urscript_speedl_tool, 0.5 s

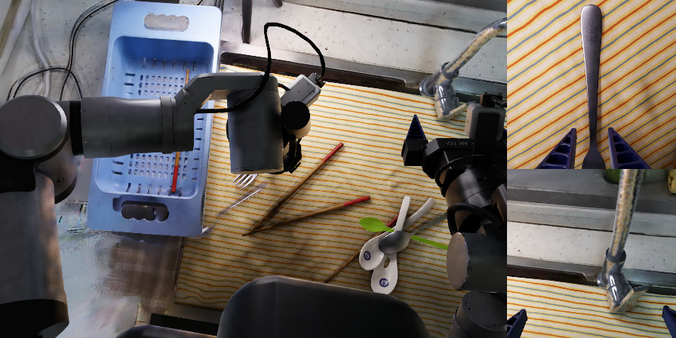R 293 900 260, 0 57 82, 100 1 0, 103. L 31 1028 249, 14 98 16, 74 0 -67, 26. Camera 1056, 0 98 20, 100 0 0

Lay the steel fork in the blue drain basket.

speedl(in_tool([0.000, 0.000, 0.000, 0.00, 0.00, 0.00]), a=5) # right
rq_move(0) # right
speedl(in_tool([-0.005, -0.001, 0.020, 0.00, 0.00, 0.00]), a=5) # left
rq_move(189) # left
